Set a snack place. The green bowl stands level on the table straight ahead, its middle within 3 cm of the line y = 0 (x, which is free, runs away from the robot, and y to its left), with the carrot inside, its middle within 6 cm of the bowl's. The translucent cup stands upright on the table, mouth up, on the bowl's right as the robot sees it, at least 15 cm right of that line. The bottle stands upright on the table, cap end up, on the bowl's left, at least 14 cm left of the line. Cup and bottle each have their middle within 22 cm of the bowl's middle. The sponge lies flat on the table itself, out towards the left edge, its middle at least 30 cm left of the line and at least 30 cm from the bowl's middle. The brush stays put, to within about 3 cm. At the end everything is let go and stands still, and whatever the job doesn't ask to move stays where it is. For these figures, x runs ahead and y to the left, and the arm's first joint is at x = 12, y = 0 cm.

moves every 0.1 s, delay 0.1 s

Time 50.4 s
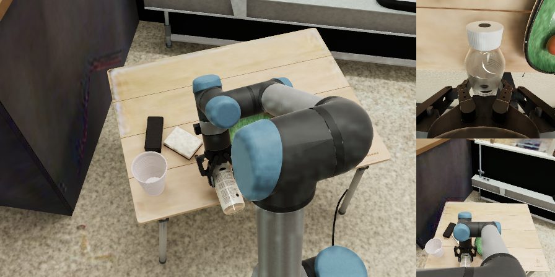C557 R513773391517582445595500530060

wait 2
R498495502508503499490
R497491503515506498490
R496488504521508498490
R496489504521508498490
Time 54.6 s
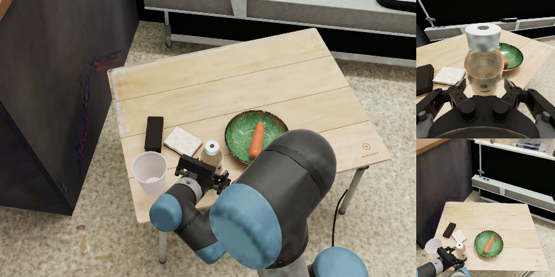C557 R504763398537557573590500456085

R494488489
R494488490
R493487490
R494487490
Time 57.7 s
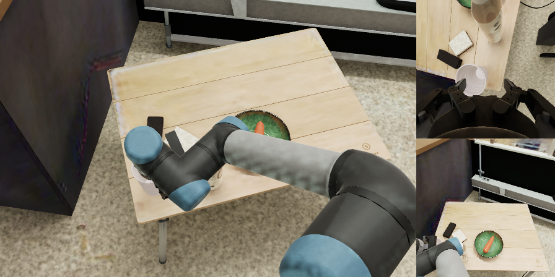C557 R468748383499597524538522410085

R493494498496505504500
R499498500
hold
hold
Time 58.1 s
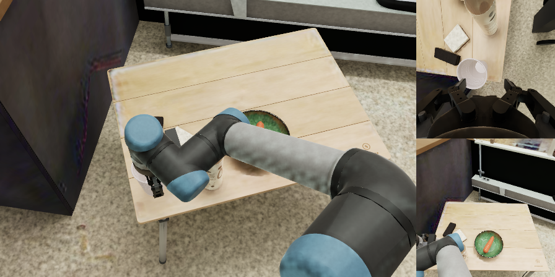C557 R465746382494598518531519407085

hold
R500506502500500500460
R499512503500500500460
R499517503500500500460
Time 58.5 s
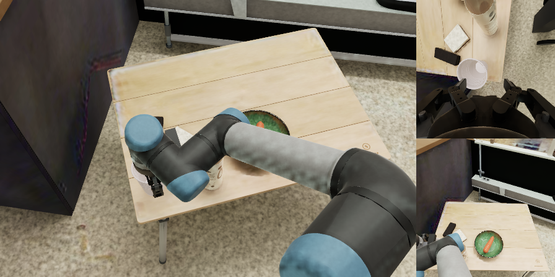C557 R465747382494598519531520407068

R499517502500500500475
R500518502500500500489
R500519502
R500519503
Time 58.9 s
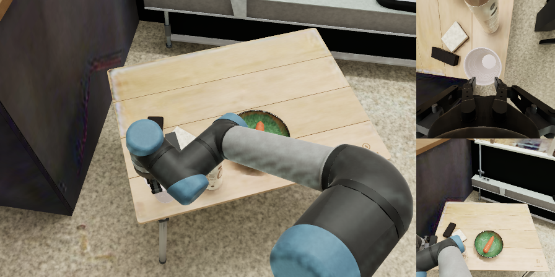C557 R465752383494598519531520407043

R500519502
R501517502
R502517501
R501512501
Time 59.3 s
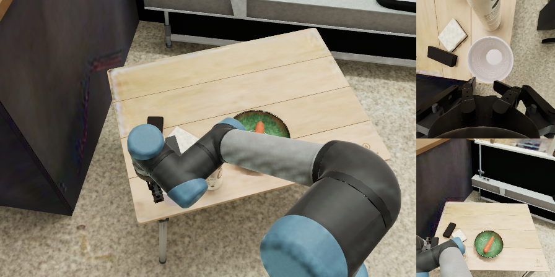C557 R464757384493598519531521407042

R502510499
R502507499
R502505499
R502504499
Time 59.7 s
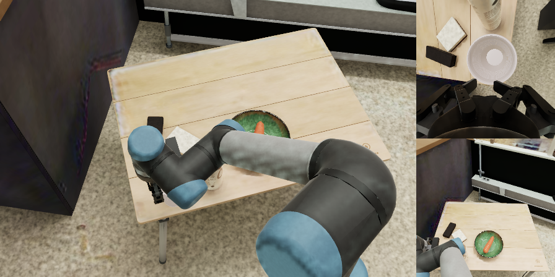C557 R464759384493598519531520407042

R502505499499500499460
R501504500499500500460
R501504500500500500460
R501502500500500500474
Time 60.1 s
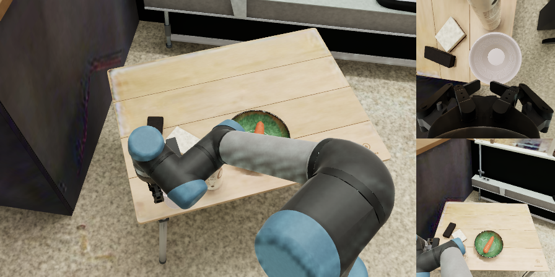C557 R464760384494598519531520407019

R501501499500500499489
hold
R500495499
R499489500
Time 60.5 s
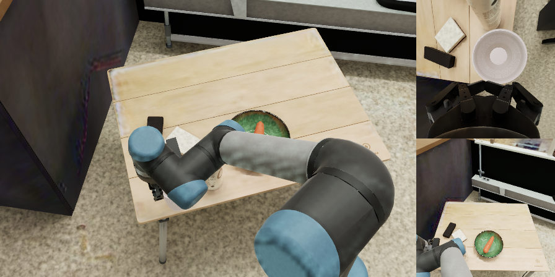C557 R465760384494598519531520407000

R499483500
R499481500
R499480500
R499480500
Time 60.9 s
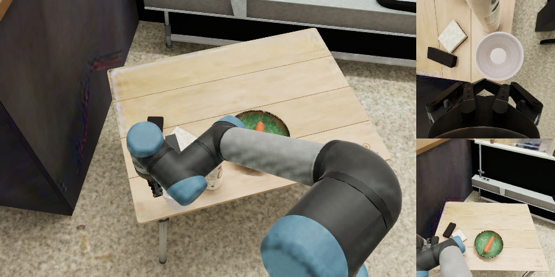C557 R465754384495598518531519407000

R499480500
R499486500
R499491501
R498496501
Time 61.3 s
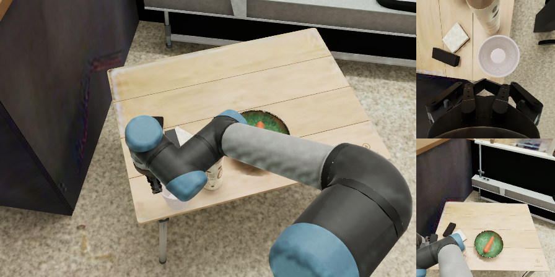C557 R465750384495598518531519407000

R498496500
R499497500
R499497500
R499498500
hold
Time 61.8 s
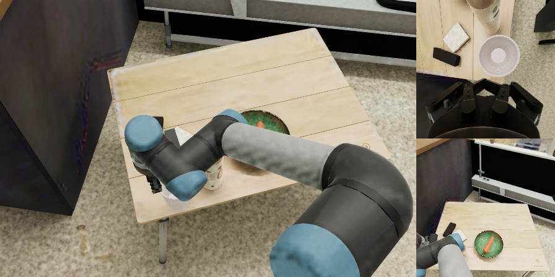C557 R465750384494598518531519407000

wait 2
R512497492
R539495473
R563497455
R559501456
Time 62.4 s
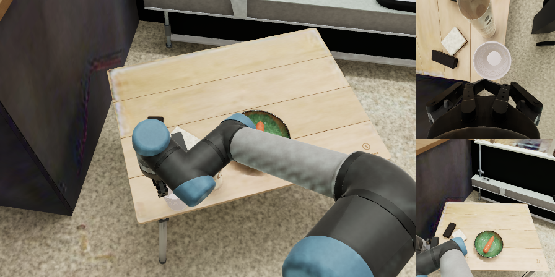C557 R472749379494598519531520407000

R532502476
R509501493
hold
hold
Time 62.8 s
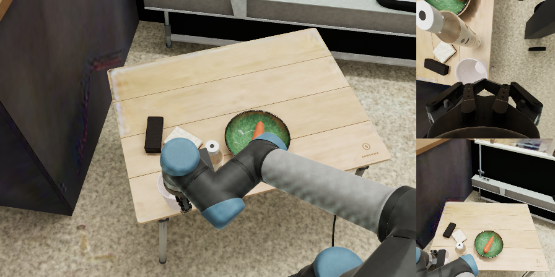C557 R483748370494598519531520407000

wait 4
R501502500500500500540
R501502500500500500540
R500502500500500500540
R500501500500500500529
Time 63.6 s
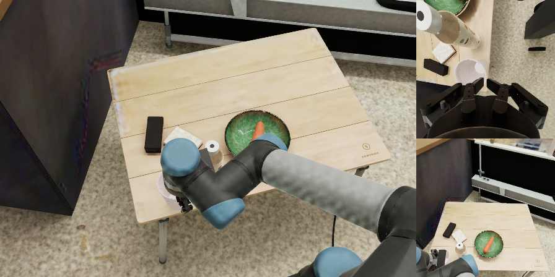C557 R484749370494598519531520407020

R499506502500500500517
R499511503500500501505
R498516504
R499516503
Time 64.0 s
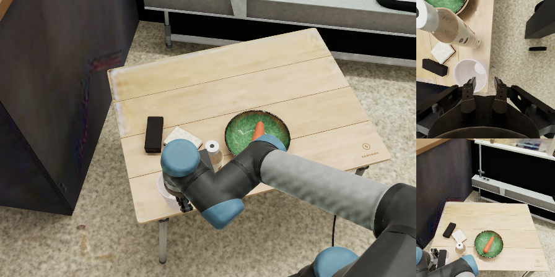C557 R484751371494598519531520407042

R499516503
R499514503
R499513503
R500508502
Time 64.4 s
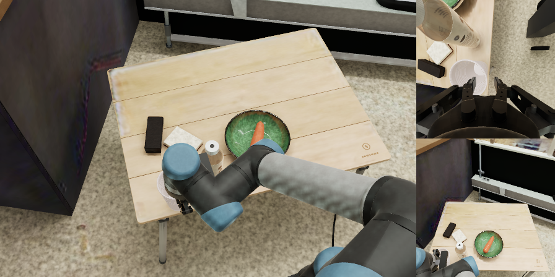C557 R483757372493598519531520407042

R500507501
R500506501
R500505501
R500502500
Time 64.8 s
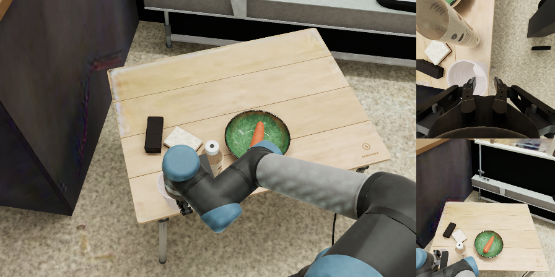C557 R483759372493598519531520407042

hold
hold
R500501500500500500460
R500502500500500500460
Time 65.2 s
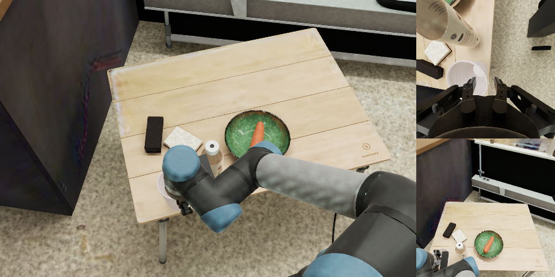C557 R483760372493598519531520407042

R500501500500500500460
R500501500500500500474
R500500500500500500489
R500500500500500500494
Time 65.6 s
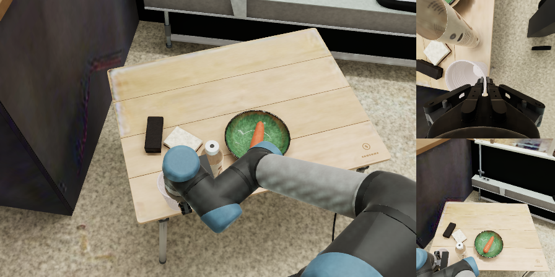C557 R483760372493598519531520407006

R500494500500500500494
R500488500500500500494
R500483500
R499482500
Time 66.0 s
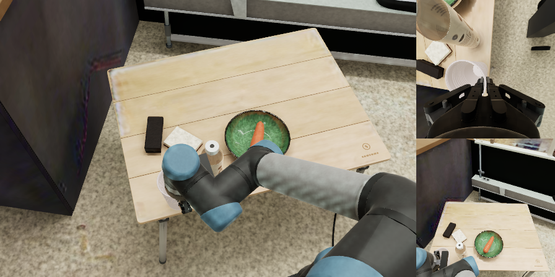C557 R483758372494598518531519407006

R499481501
R499487501
R499493501
hold
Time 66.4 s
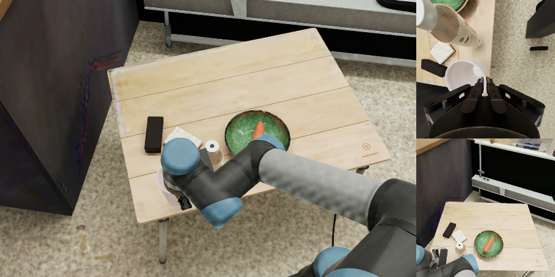C557 R483753372494598518531519407006

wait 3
R498496509500503500494
R495489534500510500494
R493479568500519500494
R496472599500527500494
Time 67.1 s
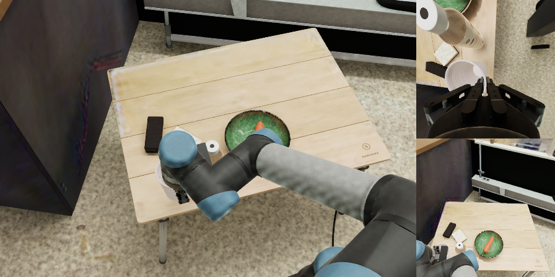C557 R482750379495598519524520405006

R503469617499532499494
R513471622499534499494
R522476615499532500494
R525483594500526500494
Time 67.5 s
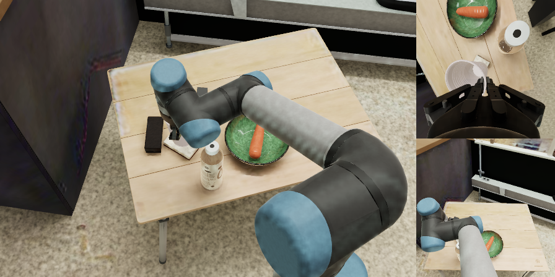C557 R483739419502598519487519403006

R520490562500517500494
R510496528500508499494
R504500507
R502502501
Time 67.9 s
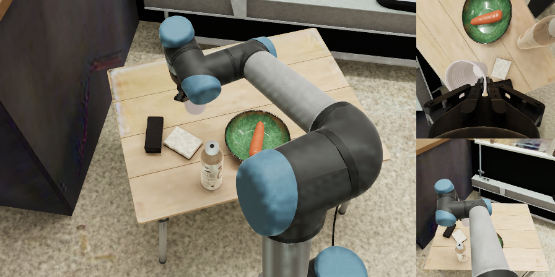C557 R489735440506598518468519407006

R501502501
R501502500
hold
hold
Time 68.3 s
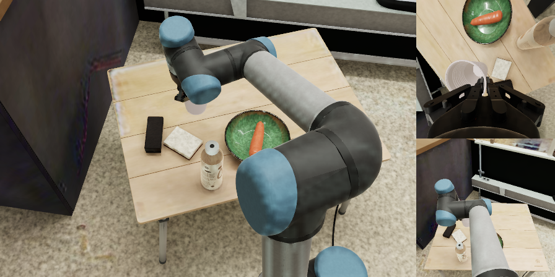C557 R489735440506598518468519407006

hold
R514504510500504500494
R550515532500515500494
R600528556500529500494
R642539566500539500494
R602527542500527500494
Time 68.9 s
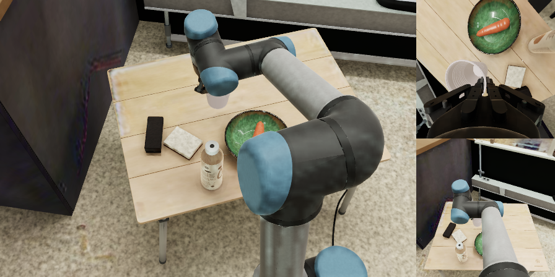C557 R511741453510598516448519417006

R604527531500527500494
R599525520500526500494
R605526519500527500494
R550513506500513500494
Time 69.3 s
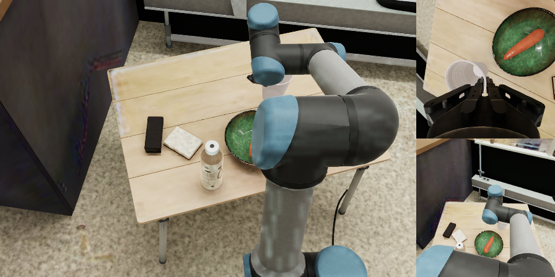C557 R551751465515598512422519441006

R513504501500503500494
R500501499
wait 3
R500506500
R500512500
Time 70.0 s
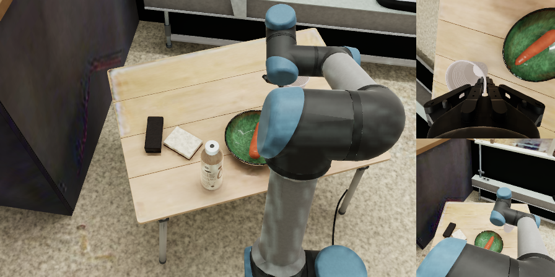C557 R559754466516598511418519446006

R500516500
R500511500
R500508500
R500507500
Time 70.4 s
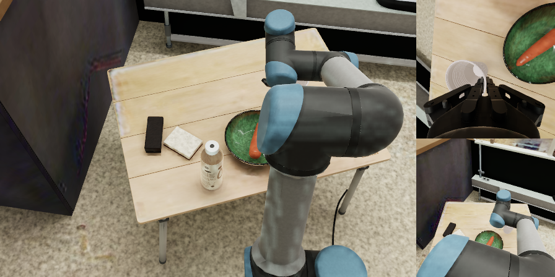C557 R559758466516598511418519446006

R500506499
R500503500
R500502500500500500533
R500502500500500500533
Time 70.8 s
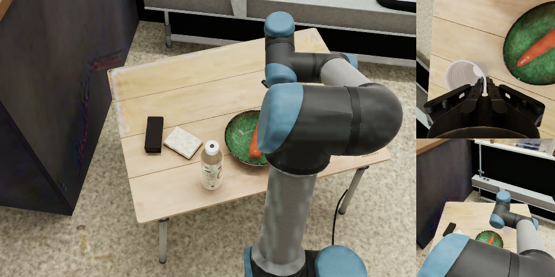C557 R559759466516598511418519446006

R500501500500500500533
R500500500500500500521
R499494499500500500509
R498489499
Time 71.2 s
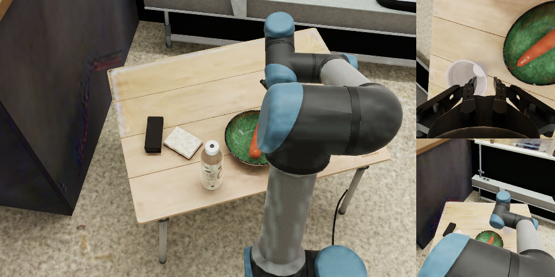C557 R559760466516598511418519446039

R497483498
R496483499
R496481499500500500540
R496481499501500500540
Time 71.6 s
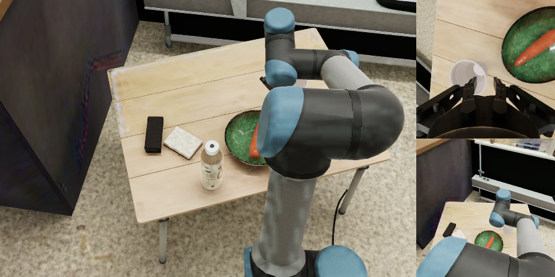C557 R558755465516598510418519446039

R496480499501500500540
R497485500501500499533
R498491500500500499521
R499496500500499500509
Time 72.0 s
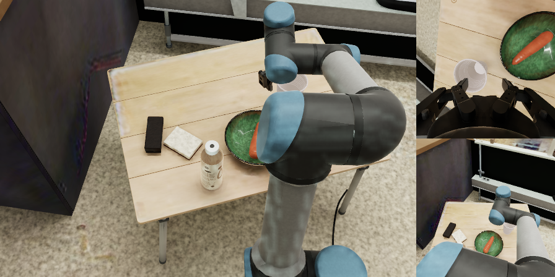C557 R557750464517598510418520446080

R498497500
R498497501
R499497500
R500498500
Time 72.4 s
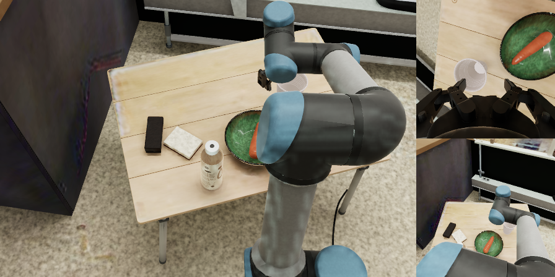C557 R557750465516598510418519446085

hold
hold
hold
R489503499499499500500
R459513494494495500500
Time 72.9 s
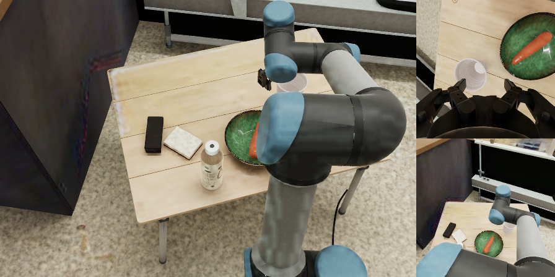C557 R556750464516598510418519446085

R418528484488490500500
R383541469483485499500
R366547452481482497500
R410532464487488497500
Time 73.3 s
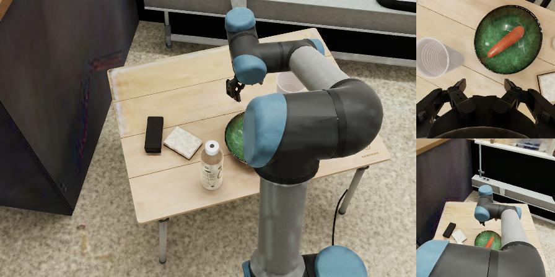C557 R527759457516599498426511433085

R416531456487488495500
R419531448488488494500
R405537434486485493500
R440525452491490495500
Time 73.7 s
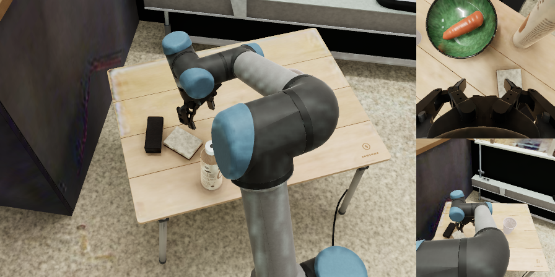C557 R494770439524596485439503421085

R474513477495495497500
R493505493
R500503500
R500502500
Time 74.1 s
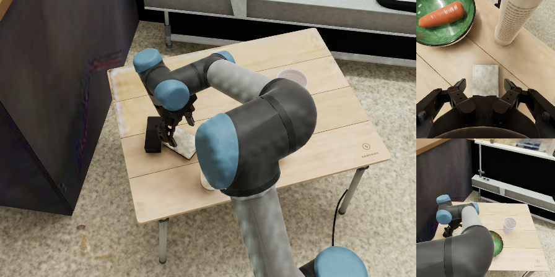C557 R483775430528594481444500417085

R500502500
R500502500
hold
hold
hold
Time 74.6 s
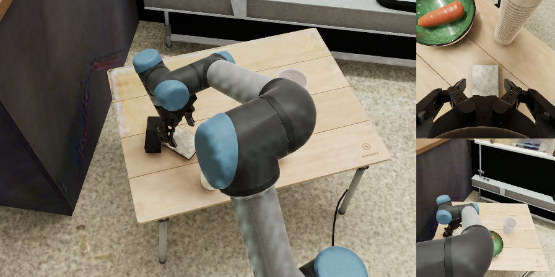C557 R483775430529594481445500417085

hold
R500507500
R499512500
R499517500
R499517500
R500518499
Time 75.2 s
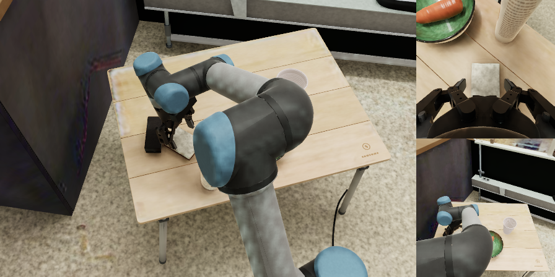C557 R483779431529594481445500417085

R500515499
R500512498
R500510499
R501507498
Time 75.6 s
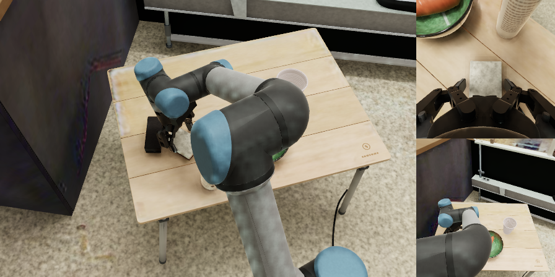C557 R483784431528594481445500417085

R501504499
R501501498500500500460
R500500499500500500460
R500499499500500500460
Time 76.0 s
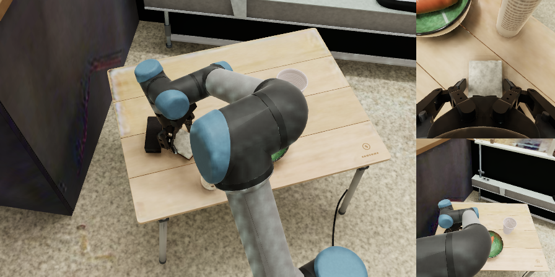C557 R483785431529594481444500417069

R500498500500500500460
R500498499500500500460
R500498500500500500460
R500492500500500500460
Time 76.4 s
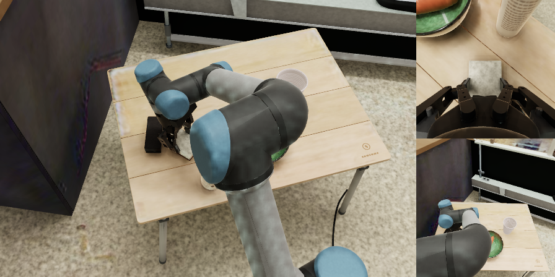C557 R483785431529594481444500417061

R500486500
R500481500
R500481500
R500481500
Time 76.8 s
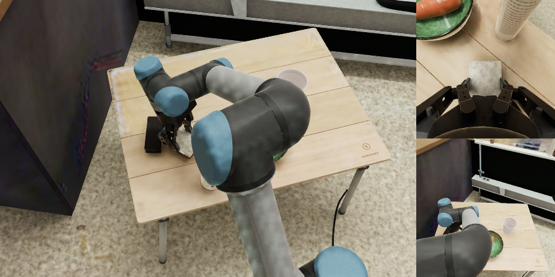C557 R483781430529594480444499417061

R500481500
R499480501
R499480501
R499481501
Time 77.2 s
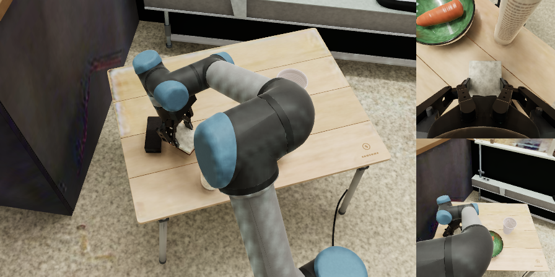C557 R483775430529594480444499417061

R500487501
R500493501
R500497500
R500497500
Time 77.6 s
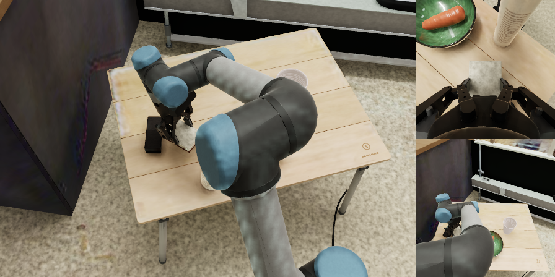C557 R483772430529594480444499417061

R500497500
R500497501
hold
hold
hold
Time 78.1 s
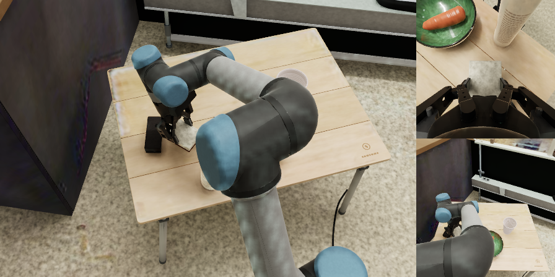C557 R483771431529594481445500417061

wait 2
R484502484500498500490
R451507448500493500490
R424511413500488500490
R431510414500489500490
R464505451500494500490
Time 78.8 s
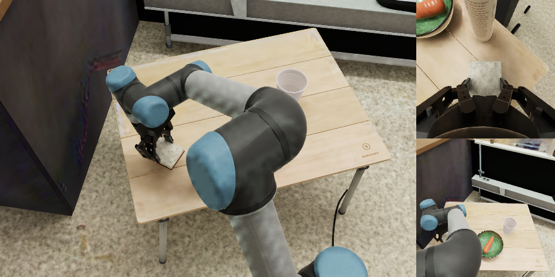C557 R466774412530594483452500412061

R490502485
hold
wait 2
R500507499
R500513499
